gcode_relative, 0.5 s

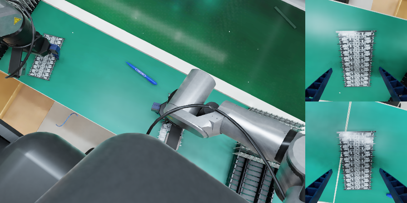R 291 20 39, -1 0 -100, -34 94 0, 101. L 216 518 38, 0 0 -100, -34 94 0, 101. Camera 134 5 880, 18 13 -98, 57 -82 0

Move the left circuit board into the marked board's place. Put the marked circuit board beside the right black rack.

T1 G91 G1 X0.1 Y1.2 Z-3.8 A0.1 B0.0 C-0.1 S90.2
T2 G91 G1 X1.9 Y0.8 Z-5.2 A0.0 B0.0 C0.0 S90.9
